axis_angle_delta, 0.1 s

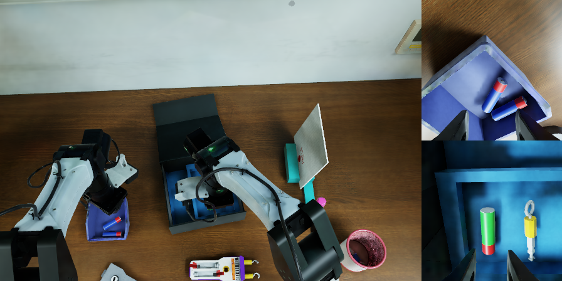R 352 -17 74, -2 3 -100, 99 13 -1, 24. L 343 252 81, -8 1 -100, -56 -83 4, 34. Camera 60 -7 941, 47 0 -88, -3 -100 -1

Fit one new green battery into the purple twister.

right position: -0.2 -0.7 -1.1; rotation: -0.89 -0.02 0.46 2.9; gripper: 2.4
left position: 1.4 -0.2 1.6; rotation: -0.17 -0.97 0.15 3.5; gripper: 3.4
